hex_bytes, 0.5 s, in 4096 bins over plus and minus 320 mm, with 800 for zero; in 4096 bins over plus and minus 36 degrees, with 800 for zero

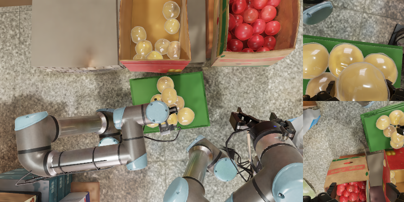R 235 691 12, 8 89 45, -99 1 16, 87. L -48 1088 15, 0 100 0, -97 0 -25, 85. Camera 1205, -9 99 7, 100 9 0

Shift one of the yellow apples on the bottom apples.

8008008008008008000007FD800760800800800075
